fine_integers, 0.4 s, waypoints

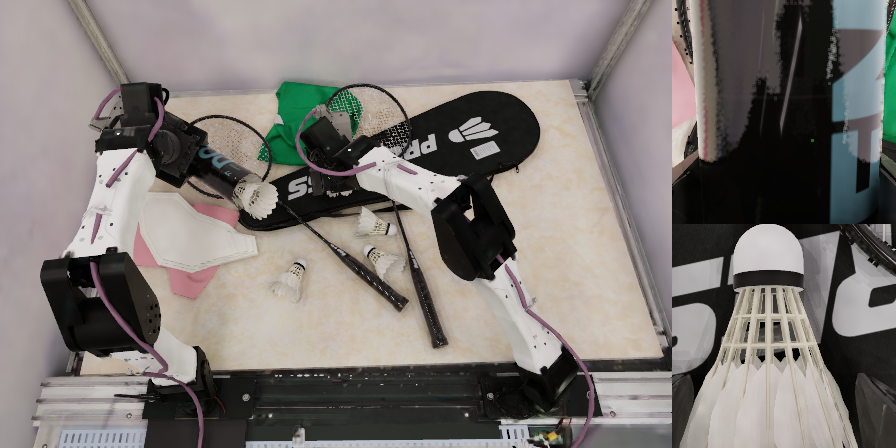R 445 49 49, 60 8 -80, 15 -99 2, 69. L 413 327 197, 61 13 -78, 73 -48 48, 63. Camera -158 20 953, 48 3 -88, 0 -100 -4
44527,4887,4863,-29379,-2384,-9916,6912,41344,32697,19657,23635,14605,9100,6287

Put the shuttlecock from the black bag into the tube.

44622,4963,5293,-29319,-1920,-10279,6802,41343,32696,19657,23635,14605,9100,2246
